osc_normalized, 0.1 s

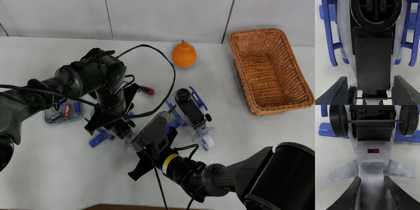R 276 72 62, 48 66 -58, 81 -59 0, 16. L 312 126 120, -2 0 -100, 80 -60 -2, 41. Camera 16 0 761, 48 4 -88, 7 -100 0

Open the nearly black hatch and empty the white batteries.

[0.000, 0.000, 0.000, 0.000, 0.000, 0.000, 1.00, 0.000, 0.000, 0.000, -0.003, 0.001, -0.004, 0.16]
